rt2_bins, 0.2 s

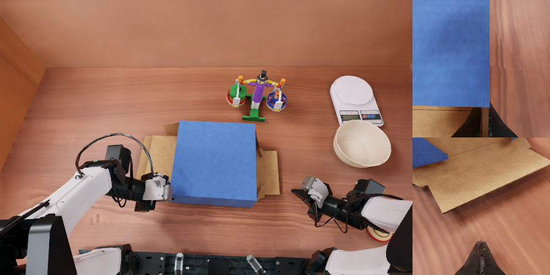R 221 -241 19, 48 65 -59, 83 -56 6, 0. L 182 148 77, -3 -71 -70, -100 4 0, 2. Camera 49 6 752, 44 5 -90, 3 -100 -4

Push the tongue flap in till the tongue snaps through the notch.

0 128 128 125 128 127 127 255 128 128 128 128 128 128 255
